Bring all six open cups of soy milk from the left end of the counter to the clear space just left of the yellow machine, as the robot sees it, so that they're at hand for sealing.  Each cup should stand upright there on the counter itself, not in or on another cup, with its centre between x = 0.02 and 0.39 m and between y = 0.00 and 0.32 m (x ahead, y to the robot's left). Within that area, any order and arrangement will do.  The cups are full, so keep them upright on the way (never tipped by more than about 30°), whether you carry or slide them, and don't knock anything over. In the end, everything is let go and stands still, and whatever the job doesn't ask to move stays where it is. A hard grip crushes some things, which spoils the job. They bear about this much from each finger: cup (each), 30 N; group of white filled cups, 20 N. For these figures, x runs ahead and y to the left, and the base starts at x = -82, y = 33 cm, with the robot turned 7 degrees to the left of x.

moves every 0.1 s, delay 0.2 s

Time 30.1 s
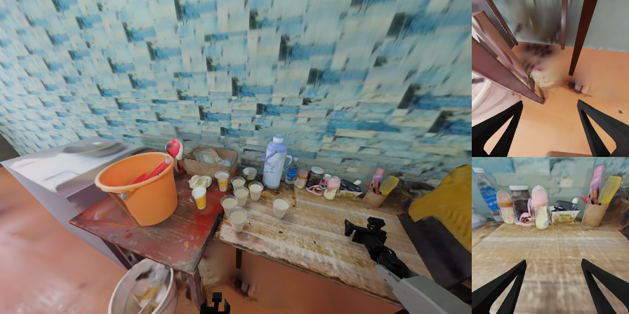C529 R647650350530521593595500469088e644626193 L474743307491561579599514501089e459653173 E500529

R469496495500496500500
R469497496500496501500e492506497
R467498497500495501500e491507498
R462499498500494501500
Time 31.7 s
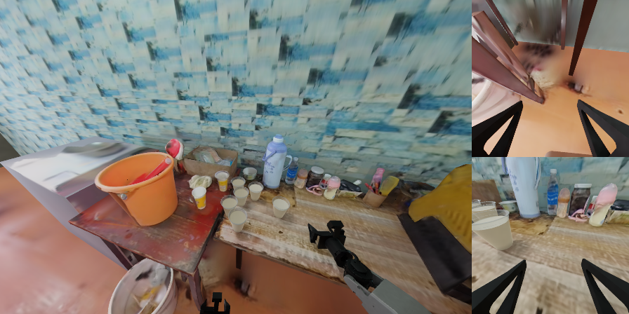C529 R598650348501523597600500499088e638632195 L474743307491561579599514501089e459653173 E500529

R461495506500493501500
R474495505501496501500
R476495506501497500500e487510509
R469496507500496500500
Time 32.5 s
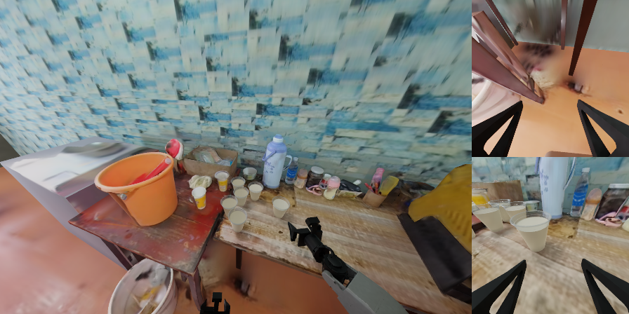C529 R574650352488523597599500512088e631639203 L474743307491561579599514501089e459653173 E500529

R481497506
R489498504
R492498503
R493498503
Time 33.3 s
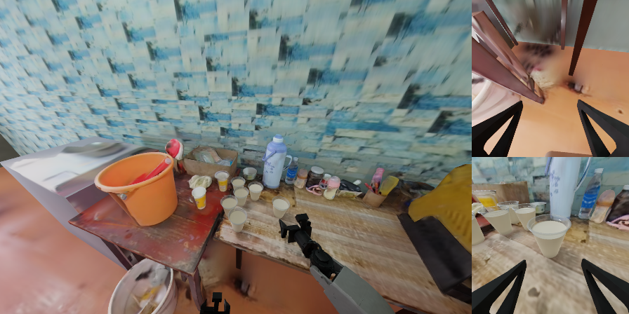C529 R565648355487522597599500514088e625643208 L474743307491561579599514501089e459653173 E500529

R493499503
R496498502
R499498501
hold
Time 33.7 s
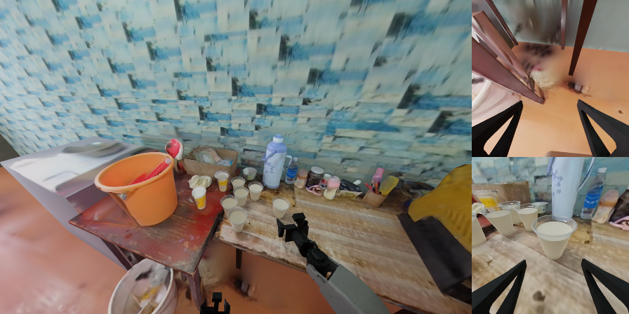C529 R562648356487522597599500514088e624644209 L474743307491561579599514501089e459653173 E500529

hold
R499502508500500500500
R498504517
R498507522
R498507522
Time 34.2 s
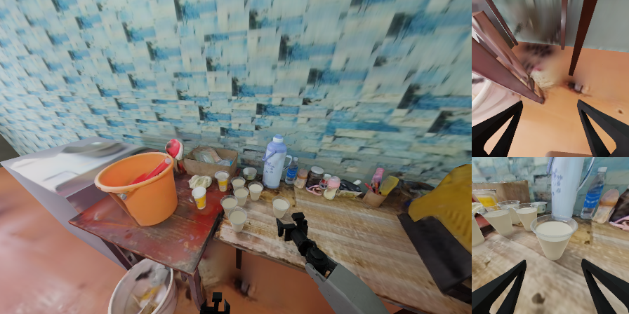C529 R562650358487523596599500513088e623645211 L474743307491561579599514501089e459653173 E500529

R498505513
R498503512
R498503513
R496503513
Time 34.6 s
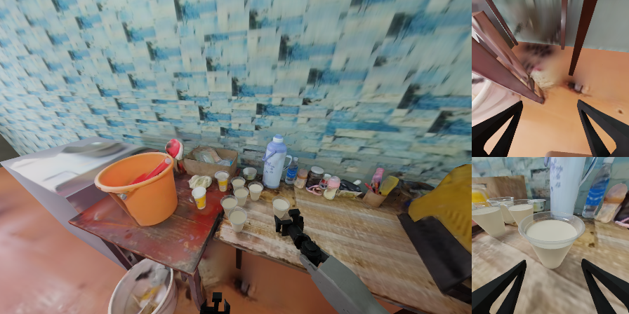C529 R563654365488523596599500513088e620646216 L474743307491561579599514501089e459653173 E500529

R498500510
R498498508501499500495
R497498507501499500495
R498498508500500500494
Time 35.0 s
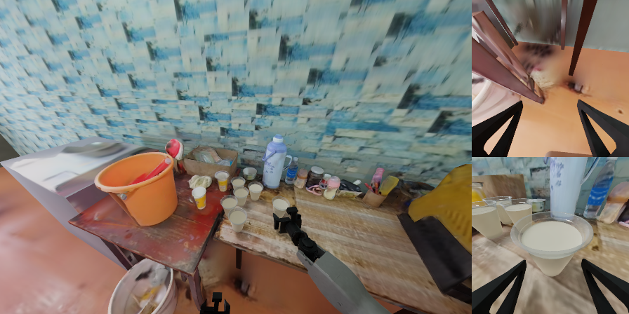C529 R562655369487523596599500513088e618647220 L474743307491561579599514501089e459653173 E500529

R498498508500500501495
R497498508
R497499507
R497499504500499500494
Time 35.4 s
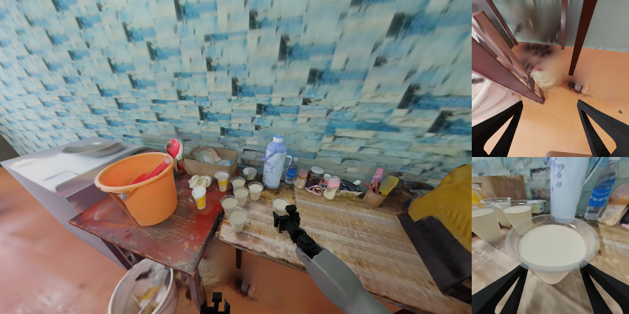C529 R561655372487522597599500513080e617647222 L474743307491561579599514501089e459653173 E500529

R498498502500499500495
R499499500500500500494
R499499500500500500494e496501498
R499499500500500500494
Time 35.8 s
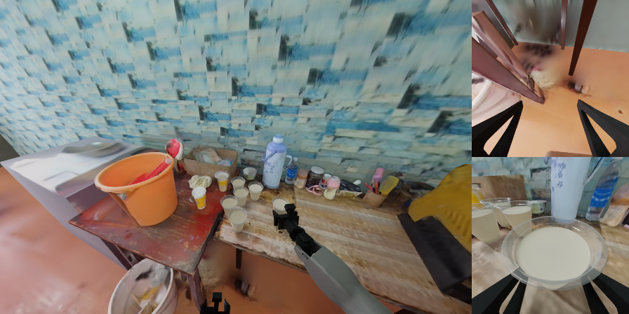C529 R561654373487522597599500514074e616648223 L474743307491561579599514501089e459653173 E500529

R498499499500500501495
hold
hold
hold
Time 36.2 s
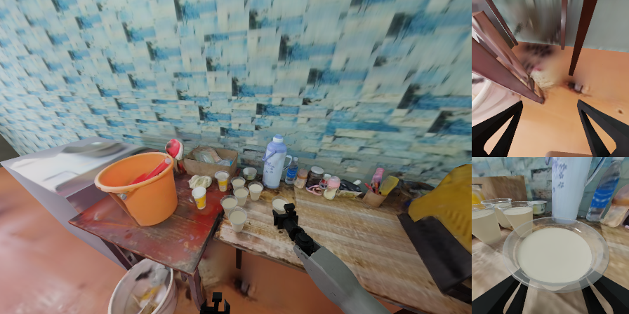C529 R560654374487522597599500514069e615648224 L474743307491561579599514501089e459653173 E500529

R501499500500500500507
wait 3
R501491499
R503482499
R513481496
R521478494
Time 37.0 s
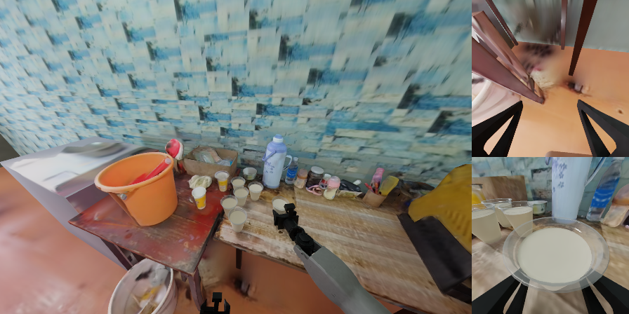C529 R560654373486523596599500514069e616648223 L474743307491561579599514501089e459653173 E500529

R529481493502501499500
R531485493502502499500
R531490491502503500500
R532492490502503500500
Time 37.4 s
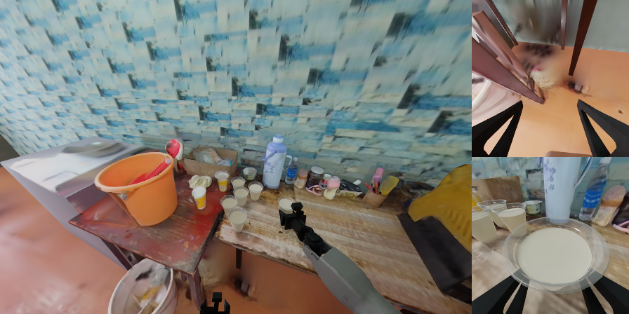C529 R569651370488525596599500512069e621646219 L474743307491561579599514501089e459653173 E500529

R535492490502503500500
R524491494e507495487
R525491496502503500500e504496488
R528491495502505500500
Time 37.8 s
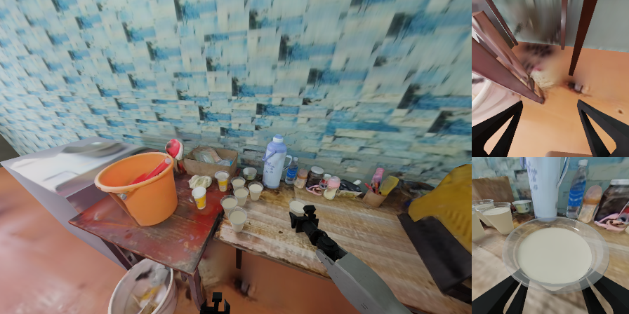C529 R582651366493525596600500508069e626643213 L474743307491561579599514501089e459653173 E500529

R533492493502505500500
R524492496502504500500
R523491498502504500500
R524490499502504500500
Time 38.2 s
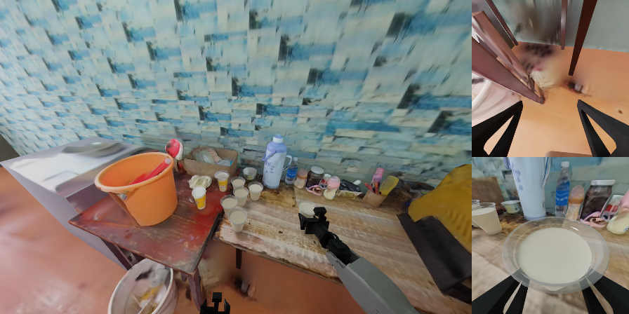C529 R593651364498525597600500502069e628641208 L474743307491561579599514501089e459653173 E500529

R529490500502505500500
R531491500502506499500
R535491502503506499500
R537491503502507500500e499499497
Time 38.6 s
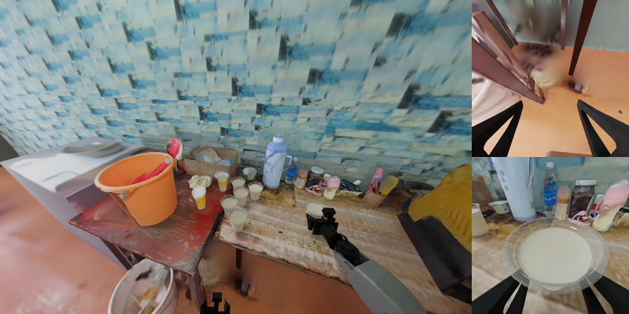C529 R603650363504526597600500495069e630640205 L474743307491561579599514501089e459653173 E500529

R540492504502507500500e498500499
R525491504502505500500
R521494504502504500500
R528493505502505500500
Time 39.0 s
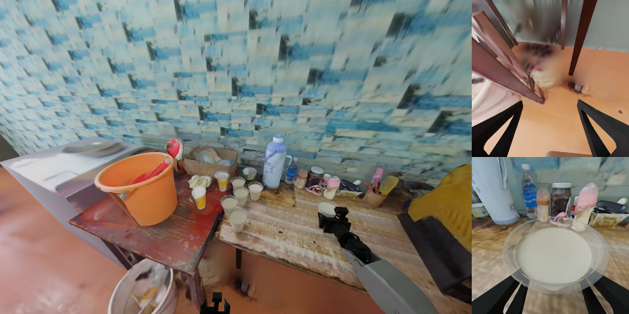C529 R619650363514525596599499486069e631639204 L474743307491561579599514501089e459653173 E500529

R539491507502507500500
R528489506502505500500
R526488507503504499500
R530488508503504499500
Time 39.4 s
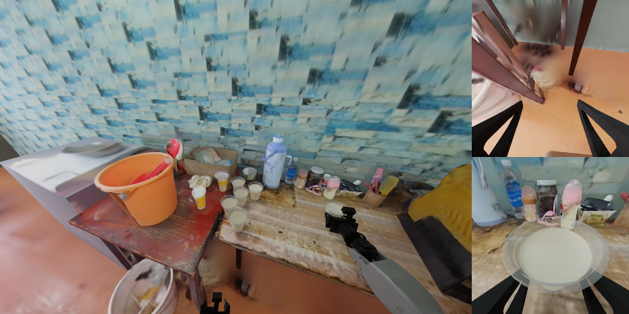C529 R630651364521526594598500478069e631639204 L474743307491561579599514501089e459653173 E500529

R540488508502506499500
R529486507502504499500e500499506
R527486506503503499500e501498506
R530489505503502500500
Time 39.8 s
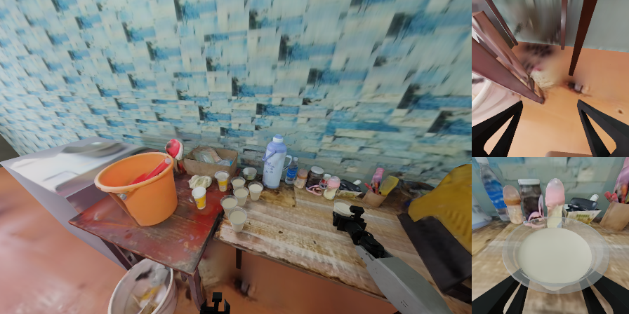C529 R642651365527526593596499472069e632639206 L474743307491561579599514501089e459653173 E500529

R535492505502503500500
R528490504502503499500
R522488504503501499500
R519490505503500499500
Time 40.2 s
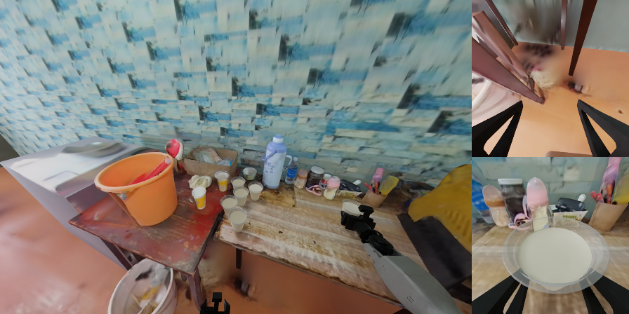C529 R653652365531526591595500468069e633638207 L474743307491561579599514501089e459653173 E500529

R520493503
R516495503
R510494504503500499500e499500503
R507495503e498501503
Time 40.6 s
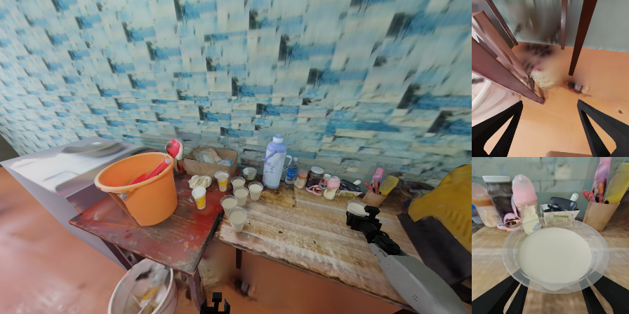C529 R660653365532526591595499467069e634637207 L474743307491561579599514501089e459653173 E500529

R507494503
R503496503
R502499503
R501501503
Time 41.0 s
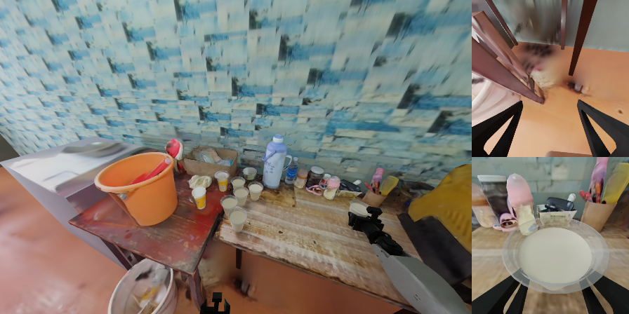C529 R663654366532525592595499468069e634637208 L474743307491561579599514501089e459653173 E500529

R500501503
R499498503
R499498502
R498498502
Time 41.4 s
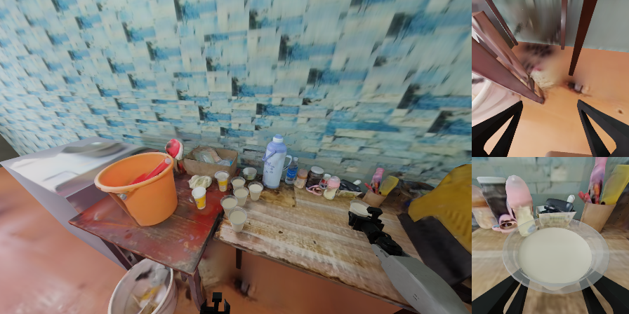C529 R664654366532523592595499467069e634637208 L474743307491561579599514501089e459653173 E500529

R498498502
R498497502
R498497501
R499498501
hold
R499498501
R499498500
hold
R500499500500500500522
R501499500500500500522
R500499500500500500514
hold
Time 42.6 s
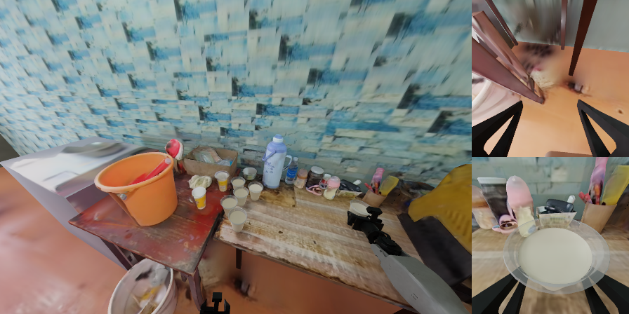C529 R663654367532522592595499468081e633638208 L474743307491561579599514501089e459653173 E500529

hold
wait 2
R497499490
R494498480
R489500472
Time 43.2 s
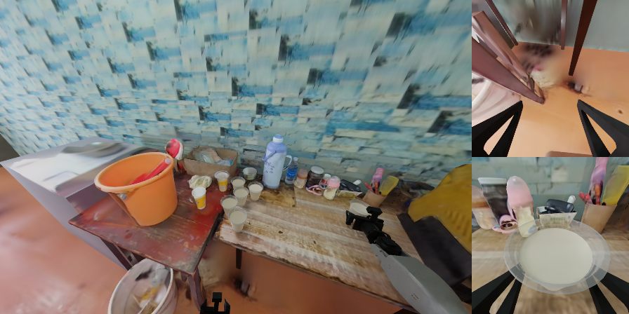C529 R663654367532522592595499468088e633637207 L474743307491561579599514501089e459653173 E500529

R488502470
R481501477
R476498484
R472495492
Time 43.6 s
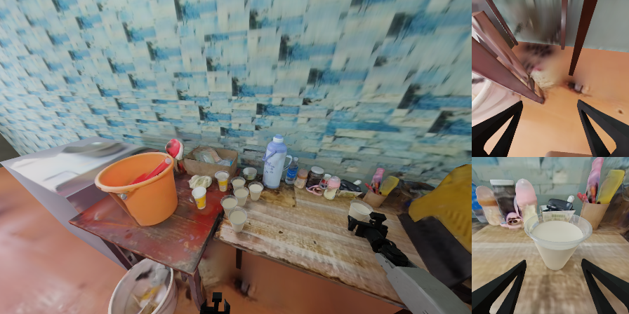C529 R659654357532522592595499468088e633637199 L474743307491561579599514501089e459653173 E500529

R469493497500498501500
R469494501
R472493502500498500500e489507501
R471493504500496500500
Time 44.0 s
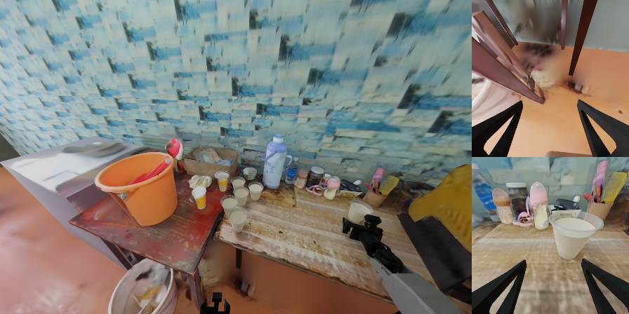C529 R648652355531522593595500469088e630639195 L474743307491561579599514501089e459653173 E500529

R470493506500496500500
R470494507500495500500
R472493508500495500500
R469495509500494500500
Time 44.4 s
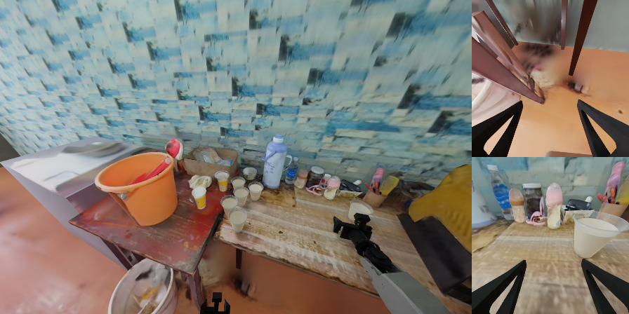C529 R636651356526523594596500474088e627641196 L474743307491561579599514501089e459653173 E500529

R465497510500493500500
R464497511500492500500
R477496508500494500500
R477495509500494500500e495503509
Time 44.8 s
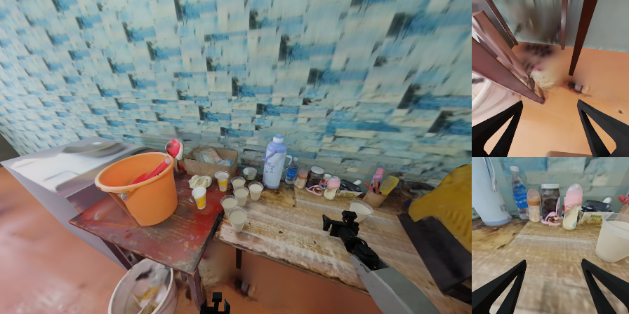C529 R623650360518523596598500482088e626642199 L474743307491561579599514501089e459653173 E500529

R471496511500492500500e495503511
R464497513501490500500
R475498509500493500500
R479496509500494500500
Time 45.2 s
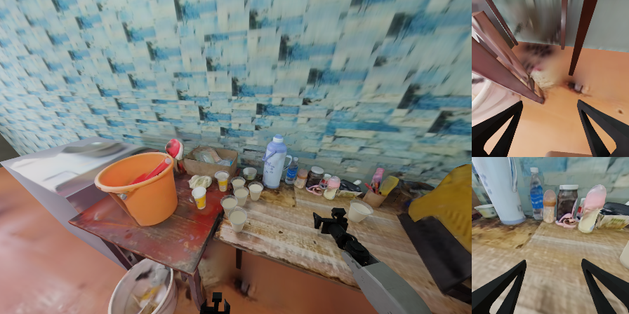C529 R611650363507523597600500493088e625643203 L474743307491561579599514501089e459653173 E500529

R474497512500492500500
R465497514500489500500
R478497510500493499500
R482495511500494499500
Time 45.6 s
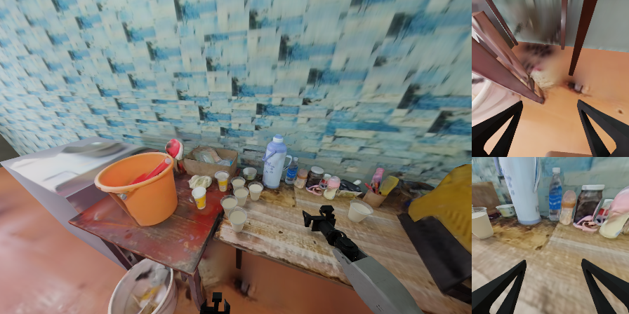C529 R598649367495522597600501505088e624644208 L474743307491561579599514501089e459653173 E500529

R475497512500492499500
R467498514500489499500
R478496511500493500500
R481495512501494500500e493502515
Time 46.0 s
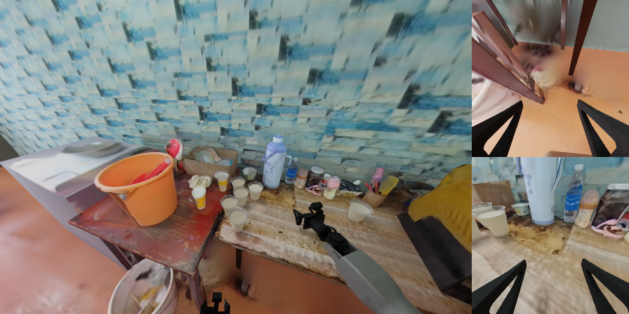C529 R587650371483522596599501517088e624644214 L474743307491561579599514501089e459653173 E500529

R474497513501493500500e490503517
R467499514500491500500
R474497510500493500500
R479495512500495500500
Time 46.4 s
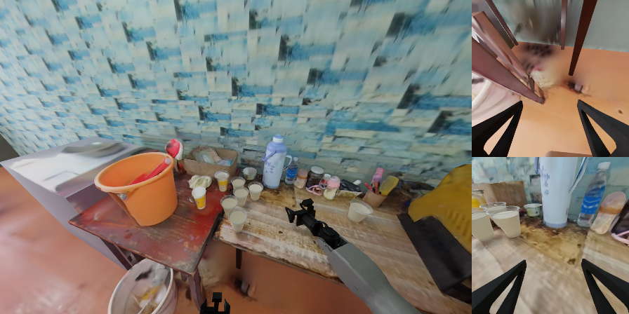C529 R577650376473522594596500528088e622644221 L474743307491561579599514501089e459653173 E500529

R475496514500494500500
R466498514500492500500
R475497510500495500500
R478496511500497500500
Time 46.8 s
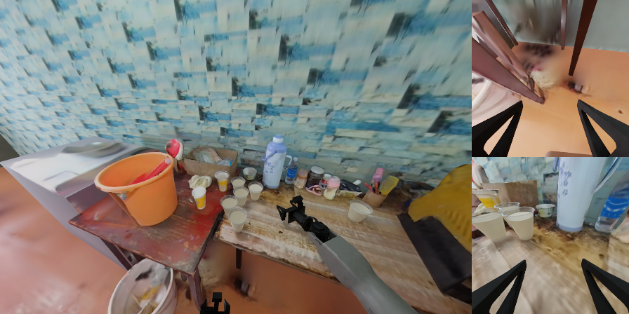C529 R565650380464522591593500537088e620645228 L474743307491561579599514501089e459653173 E500529

R473498513500496500500
R467500513499495500500
R473496510500496500500
R481495509e484503511
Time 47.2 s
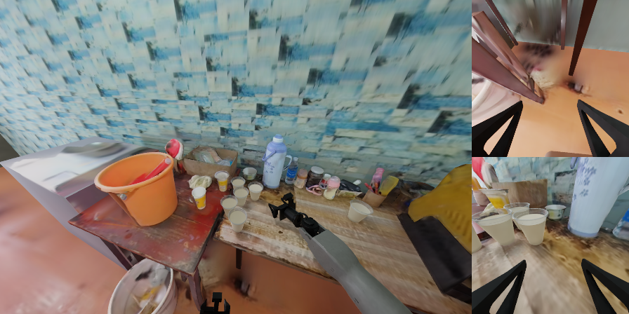C529 R555650384458522588590500543088e615646234 L474743307491561579599514501089e459653173 E500529

R484497507500499500500e485503509
R484500506
R488499504
R491499503500499500500
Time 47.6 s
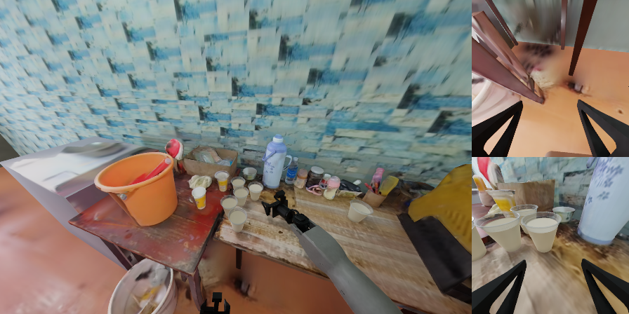C529 R546649388456522587589500546088e610647239 L474743307491561579599514501089e459653173 E500529

R493499503
R493499503
R492499503
R492499502
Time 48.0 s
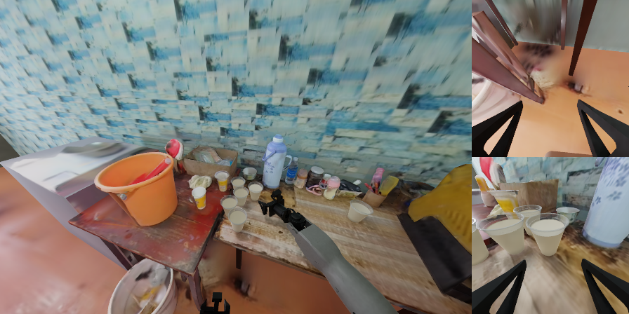C529 R542649389454522586588500547088e607648241 L474743307491561579599514501089e459653173 E500529

R493500502
R494500502
R497500502
hold
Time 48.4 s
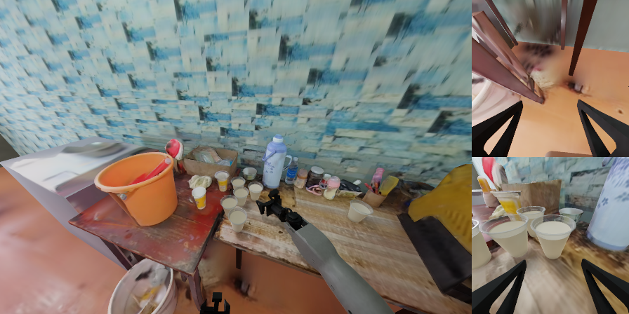C529 R539649389454522586588500547088e605648242 L474743307491561579599514501089e459653173 E500529

hold
hold
hold
hold
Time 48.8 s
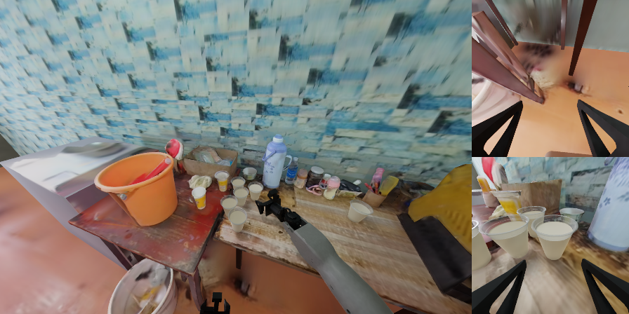C529 R538649390454522586588500547088e605648243 L474743307491561579599514501089e459653173 E500529

hold
R497501507
R493503515
R490505519
R488506519
R491503512
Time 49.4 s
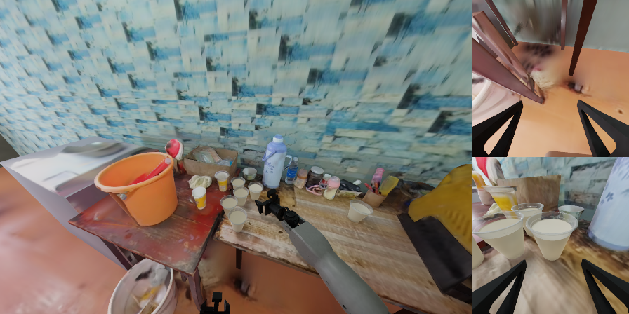C529 R538652393455523586589500546088e603648245 L474743307491561579599514501089e459653173 E500529

R492502510
R493502511
R491501511
R493499508
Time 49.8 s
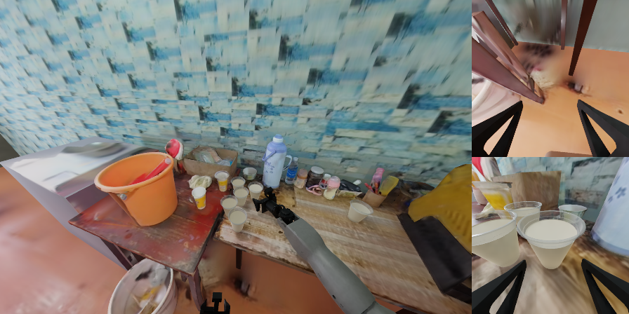C529 R535654399455523586589500546088e599647250 L474743307491561579599514501089e459653173 E500529

R494498506500499501495
R495498506500499500495
R495498506500499500494
R494497506500499501495
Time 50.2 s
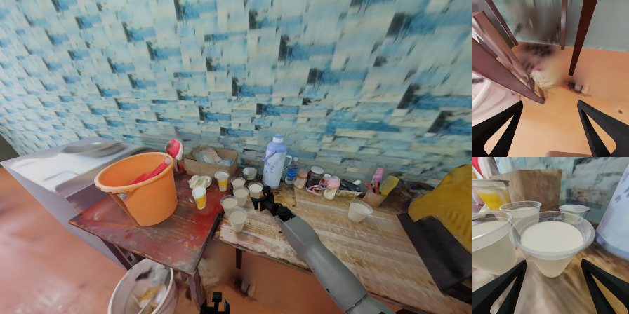C529 R533655402455523586589500546086e597647253 L474743307491561579599514501089e459653173 E500529

R494497507
R494498506
R495497503501499500494
R497497500501499500495
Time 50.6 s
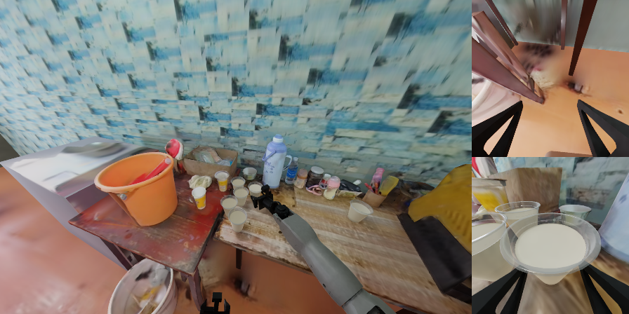C529 R532655405455523586589500546080e595646256 L474743307491561579599514501089e459653173 E500529

R498498499500500500494
R499498499500500501494
R498498499500500501494
R499498499500500500495
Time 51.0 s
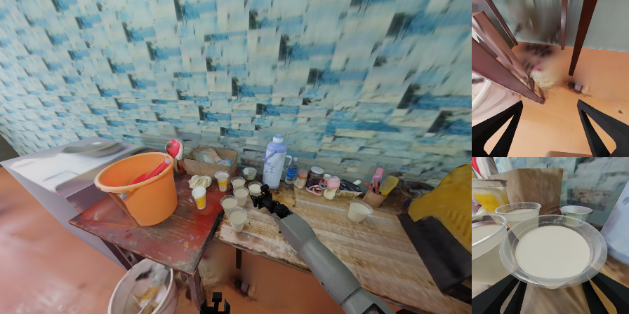C529 R531655405454523586588500547072e594646257 L474743307491561579599514501089e459653173 E500529

hold
hold
hold
hold
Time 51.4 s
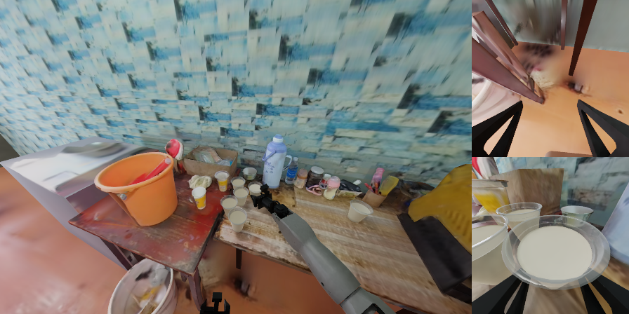C529 R531655405454523586588500547067e594646257 L474743307491561579599514501089e459653173 E500529

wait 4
R501491500500500500495
R503483500500500500507
R510479498
R521477497
R530479497
R533485497503501501500
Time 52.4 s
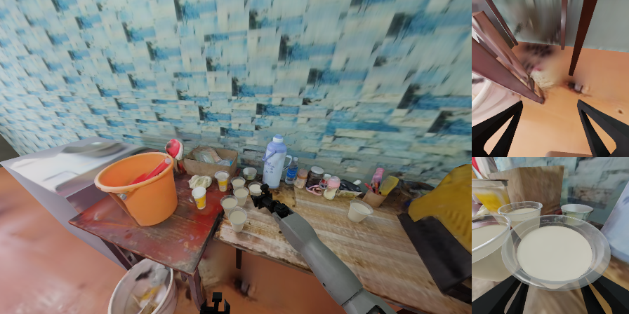C529 R532653404455526585588501547067e596646256 L474743307491561579599514501089e459653173 E500529

R534491494502502501500
R534493492501503501500
R535492491501503500500
R525491495
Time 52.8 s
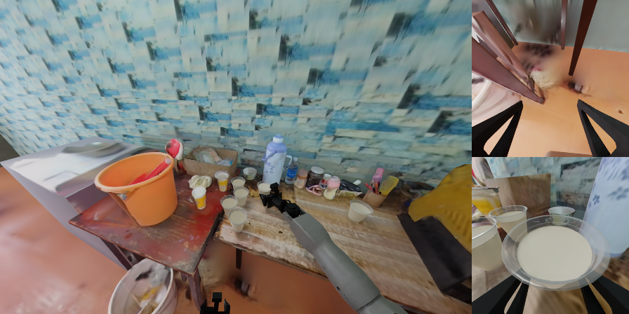C529 R546651402457525587590500544067e603645252 L474743307491561579599514501089e459653173 E500529

R526491495502502501500
R530490494502504501500e508501486
R534490491503505501500e509501483
R524493494502503500500
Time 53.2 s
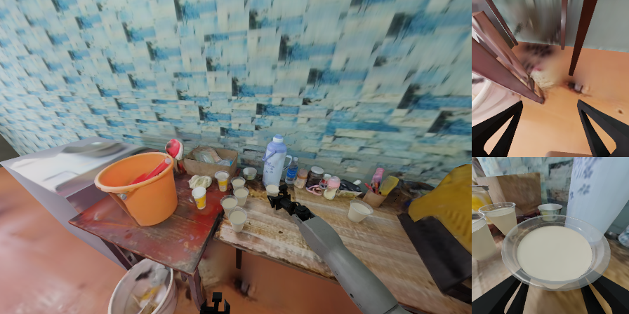C529 R558651399461526589592501540067e609645247 L474743307491561579599514501089e459653173 E500529

R524494493501503500500
R530490492502505501500
R536488490503506501500
R526492493502504500500
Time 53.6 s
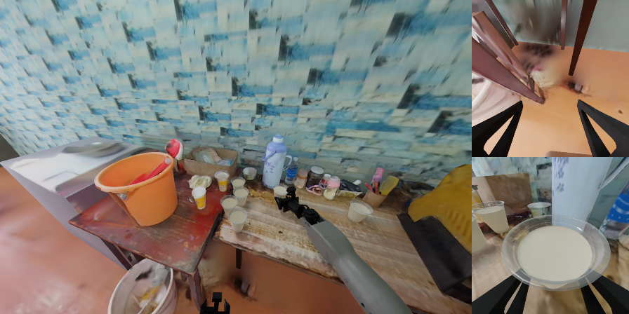C529 R569651396467526591594501534067e612645241 L474743307491561579599514501089e459653173 E500529

R524493492502503500500
R527490491502504501500
R533489489502506501500
R527491493502505500500
